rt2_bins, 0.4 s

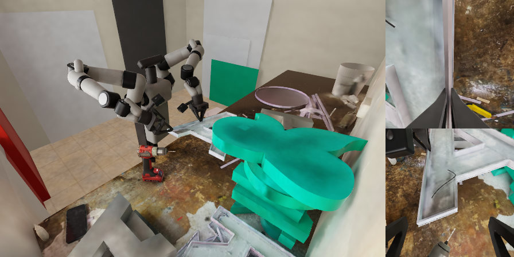R 308 -249 356, 37 74 -56, 89 -46 -1, 89. L 354 -38 290, 23 -4 -97, -87 43 -22, 4. Camera 793 -752 804, -47 68 -56, 83 56 0

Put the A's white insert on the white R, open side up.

0 128 128 128 128 128 128 0 129 118 127 129 128 126 255
